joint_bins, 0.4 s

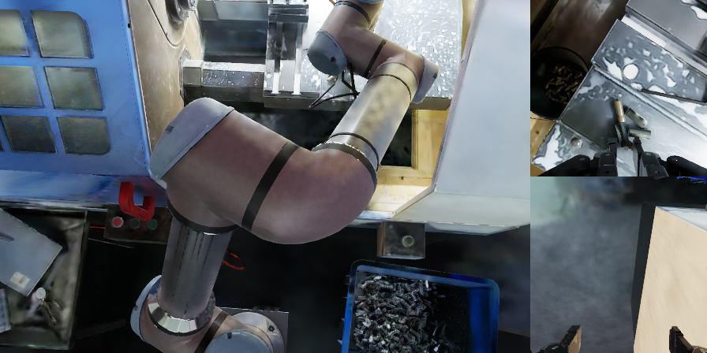R joints 46 -126 110 -95 -70 -41, 376 -438 735, 48 0 -88, -2 100 -1, 87. L joints 63 -54 88 -124 -90 32, 659 200 341, -1 0 -100, 85 52 -1, 19. Camera 146 307 1351, 22 6 -97, 7 -100 -5

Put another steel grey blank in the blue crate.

128 128 128 128 128 128 254 128 128 128 128 128 128 1
